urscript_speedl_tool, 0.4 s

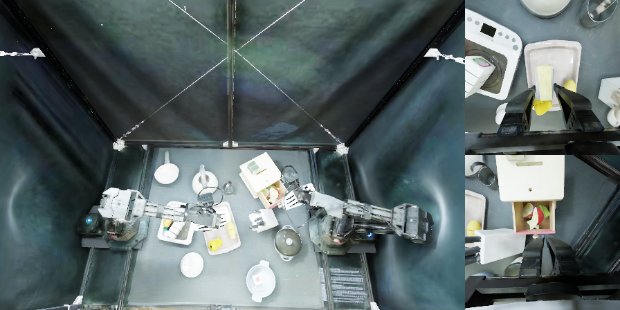R 253 1102 338, -24 90 36, 86 3 51, 0. L -77 1163 231, -5 98 17, 96 0 27, 37. Camera 1237, 1 90 44, 100 -1 0

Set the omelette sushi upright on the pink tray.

speedl(in_tool([-0.073, 0.014, 0.067, -0.01, -0.01, 0.01]), a=5) # right
rq_move(255) # right
speedl(in_tool([-0.012, 0.000, 0.064, 0.00, 0.00, -0.03]), a=5) # left
rq_move(255) # left
